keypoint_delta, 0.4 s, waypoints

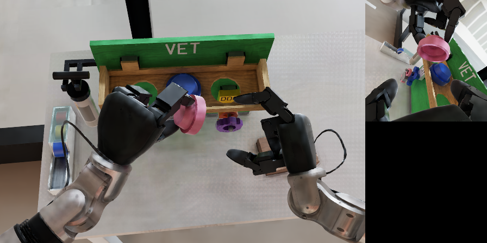R 83 537 253, -92 23 31, 9 -65 75, 73, tips -16 39 130, -18 123 127, -47 42 59. L -4 507 260, 64 54 54, 41 -84 35, 40, tips 9 59 126, 9 108 133, 45 42 55. Camera 776, 0 90 44, 100 0 0

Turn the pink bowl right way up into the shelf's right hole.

R484520515476429467501460500t500500500i500499500m500500500 L500497499494516491513479507i500500500
